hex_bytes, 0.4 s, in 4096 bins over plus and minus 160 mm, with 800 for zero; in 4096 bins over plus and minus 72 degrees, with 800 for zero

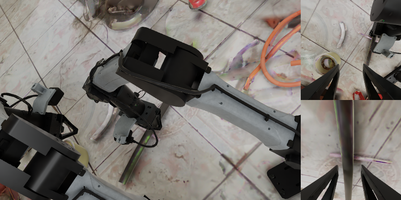R -383 679 426, -2 100 -3, -83 0 55, 52. L -552 513 376, 11 96 26, 94 -2 -34, 55. Camera 702, -41 73 55, 87 49 0

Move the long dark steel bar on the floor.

7FA7FA80C8008008007918007FB800800800800730
